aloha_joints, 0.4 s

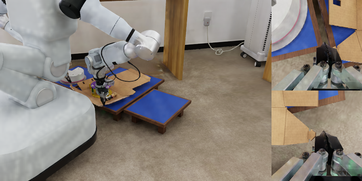R joints -20 39 -71 120 119 10 66, 198 -154 155, 11 -2 -99, -26 -97 -1, 0. L joints 48 -23 40 -116 -74 13 -39, 296 228 154, 46 -11 -88, -24 -97 0, 0. Camera -823 -1100 959, 73 51 -46, 58 -82 0
[0.846, -0.409, 0.695, -2.031, -1.291, 0.228, -0.675, 0.00, -0.342, 0.682, -1.240, 2.093, 2.081, 0.176, 1.154, 0.00]

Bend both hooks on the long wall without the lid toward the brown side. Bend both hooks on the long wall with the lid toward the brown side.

[0.850, -0.471, 0.712, -1.988, -1.271, 0.226, -0.695, 0.00, -0.357, 0.742, -1.240, 2.029, 2.079, 0.180, 1.151, 0.00]
